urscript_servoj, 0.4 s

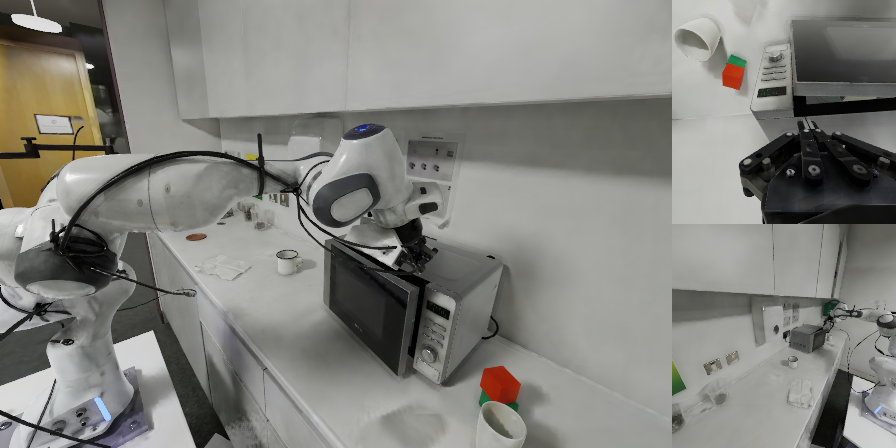R joints 88 -44 -108 -77 -31 124 -20, 609 -504 295, 54 -7 -84, 12 99 -1, 0. Camera 97 -789 571, 64 71 -31, 75 -66 3
servoj([1.5361, -0.7675, -1.8848, -1.3417, -0.5340, 2.1630, -0.3530])
rq_move(255)

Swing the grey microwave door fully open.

servoj([1.5770, -0.7623, -1.9185, -1.3279, -0.5352, 2.1398, -0.3087])
